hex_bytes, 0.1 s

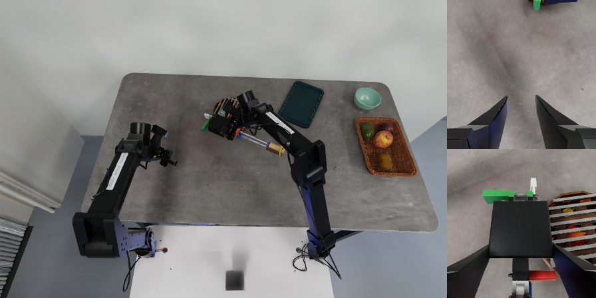R 30 872 599, -52 81 26, 48 2 88, 76. L -202 832 445, 26 87 43, 86 -1 -52, 32. Camera 979, 2 87 49, 100 -2 0

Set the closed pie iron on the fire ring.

81B8BD7F47A080F8799A68008008008008008009E7
